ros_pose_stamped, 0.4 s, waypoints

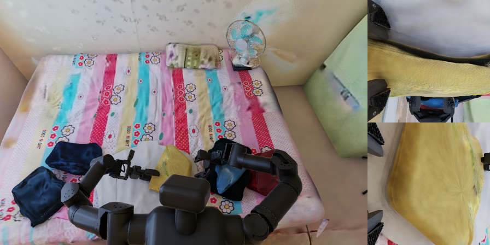R 398 -46 51, 0 64 -77, 100 0 0, 82. L 342 171 58, -2 -90 -44, -1 -44 90, 60. Camera -110 10 1296, 57 1 -82, 2 -100 1
right_pose: {position: {x: 0.3977, y: -0.0459, z: 0.0513}, orientation: {x: -0.665, y: -0.664, z: -0.243, w: 0.240}}
right_gripper: {position: 0.0824}
left_pose: {position: {x: 0.3419, y: 0.1713, z: 0.0580}, orientation: {x: 0.847, y: -0.008, z: -0.005, w: 0.531}}
left_gripper: {position: 0.0598}

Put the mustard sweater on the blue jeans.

right_pose: {position: {x: 0.3951, y: -0.0156, z: 0.0183}, orientation: {x: -0.667, y: -0.663, z: -0.241, w: 0.239}}
right_gripper: {position: 0.0821}
left_pose: {position: {x: 0.3417, y: 0.1712, z: 0.0581}, orientation: {x: 0.847, y: -0.008, z: -0.005, w: 0.531}}
left_gripper: {position: 0.0232}
